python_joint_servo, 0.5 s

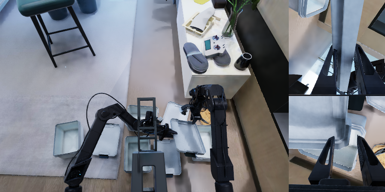R joints 4 77 -93 51 5 -90, 339 -299 237, -33 12 -94, 94 1 -33, 33. L joints -64 113 -74 -27 -9 -35, 231 -165 294, -12 -93 -34, 31 -36 88, 19. Camera -119 7 1291, 53 0 -85, -3 -100 -2
right.servo_j([0.065, 1.349, -1.622, 0.882, 0.084, -1.568])
right.gripper.move(0.033)
left.servo_j([-1.115, 1.968, -1.295, -0.464, -0.162, -0.614])
left.gripper.move(0.019)

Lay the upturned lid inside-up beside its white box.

right.servo_j([0.074, 1.356, -1.611, 0.864, 0.076, -1.561])
left.gripper.move(0.000)
